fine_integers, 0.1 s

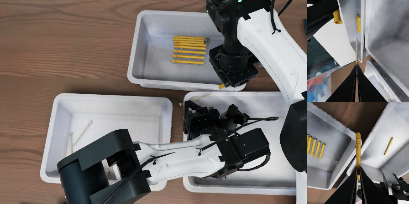R 346 -74 146, -11 3 -99, -85 -51 8, 7. L 285 17 143, 85 38 -37, -43 8 -90, 2. Camera -5 10 873, 37 12 -92, 8 -99 -10
34646,-7350,14638,27033,-15338,-1655,660,28519,1715,14326,-15292,12843,-5931,237

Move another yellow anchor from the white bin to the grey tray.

34628,-7367,14618,27034,-15341,-1653,0,28750,689,16018,-15073,12396,-6544,0
